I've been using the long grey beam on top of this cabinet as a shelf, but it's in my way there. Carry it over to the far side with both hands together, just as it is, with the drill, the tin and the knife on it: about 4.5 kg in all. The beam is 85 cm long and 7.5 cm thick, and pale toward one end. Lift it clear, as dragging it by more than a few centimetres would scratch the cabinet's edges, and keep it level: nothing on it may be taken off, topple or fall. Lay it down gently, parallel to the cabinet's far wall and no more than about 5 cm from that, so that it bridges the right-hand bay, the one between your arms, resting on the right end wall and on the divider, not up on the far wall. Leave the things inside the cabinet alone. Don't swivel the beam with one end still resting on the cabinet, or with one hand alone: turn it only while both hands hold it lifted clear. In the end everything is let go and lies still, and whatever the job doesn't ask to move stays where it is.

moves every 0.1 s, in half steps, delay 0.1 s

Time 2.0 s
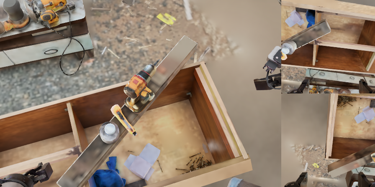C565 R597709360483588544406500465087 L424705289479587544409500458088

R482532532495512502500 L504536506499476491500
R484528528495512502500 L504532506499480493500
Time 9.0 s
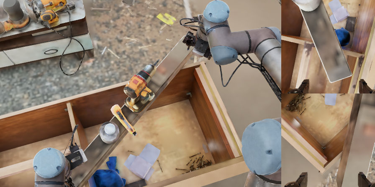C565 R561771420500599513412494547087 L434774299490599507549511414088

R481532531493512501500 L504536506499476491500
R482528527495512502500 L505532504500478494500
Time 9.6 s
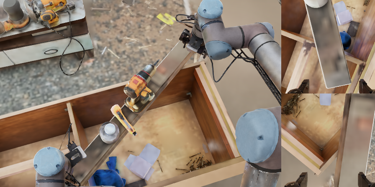C565 R557776425500600510415495553087 L435779300493600505561509421088

R484528528495510502500 L505532504499480493500
R484530528495510502500 L505532504499480493500
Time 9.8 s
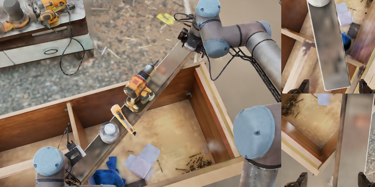C565 R556778427500600508417495555087 L435781300495600505565507424088

R481530529495510502500 L505534504499480493500
R481530529496510500500 L505534504500480494500
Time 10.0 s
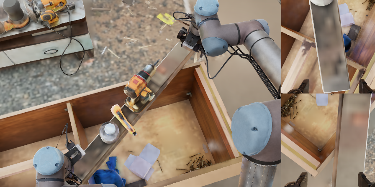C565 R556779429500600507418496557087 L435783300496600505568506427088

R481530529496510500500 L505534504500482494500
R482528527496508500500 L505532504500482494500
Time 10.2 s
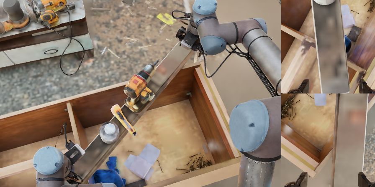C565 R555781431500600506419496559087 L436785300497600504571505430088

R483528525496506500500 L505530504500486496500
R485526524 L505528504499490497500
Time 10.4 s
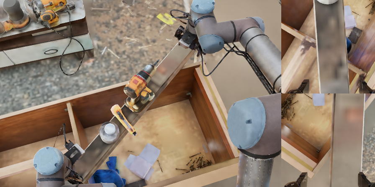C565 R553783432500600506420497560087 L436787301498600505573504432088

R486524522 L503526503499492497500
R487520521497504501500 L503524503499494497500
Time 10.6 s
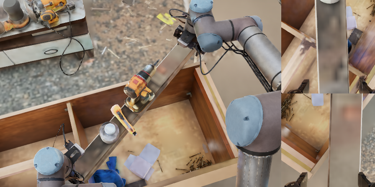C565 R553784434500600505421497561087 L436789301499600504575504434088

R488518519 L503520503
R489516517 L503518503
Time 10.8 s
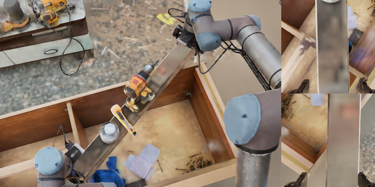C565 R552785435500600504421497561087 L436790301499600504576503435088

R489516515 L504516502501496498500
R490514513 L502516501
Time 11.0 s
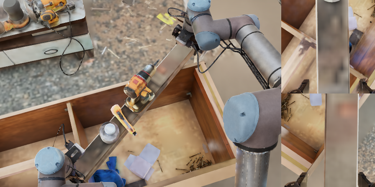C565 R551786436500600504422497562087 L436791302499600504576503436088

R491514511 L502514501
R494512510 L502514501
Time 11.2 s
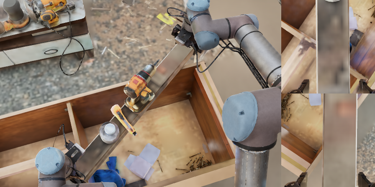C565 R551787437500600504422497562087 L437792302500600504577503436088

R494510508 L502510501500498500500
R494510508 L502510501
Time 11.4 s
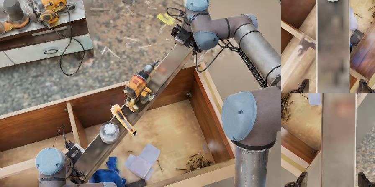C565 R550788437500600504422497562087 L437793302500600504577503436088

R495508507 L502508501
R495508507 L502508501
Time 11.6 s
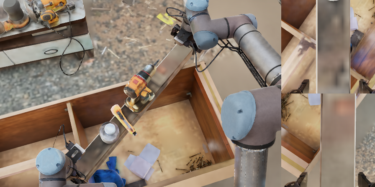C565 R550788438500600504422497562087 L437793302500600505577503437088

R495508507 L502508501
R495508507 L502508501
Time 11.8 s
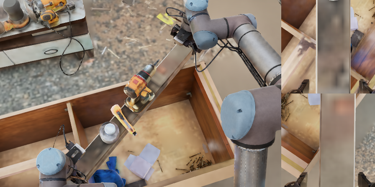C565 R550789438500600504422497562087 L437794302500600504578503437088

R495506507 L502508501
R495506507 L502508501
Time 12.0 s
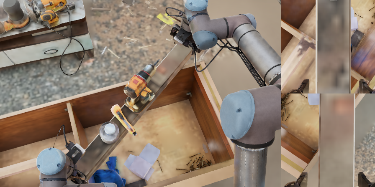C565 R550789438500600504422497562087 L437794302500600504578503437088

R495506507 L500508500
R495506507 L500508500
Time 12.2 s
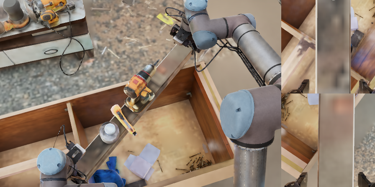C565 R550789439500600504422497562087 L437795302500600504578503437088

R495508507 L500508500
R495508507 L502506501
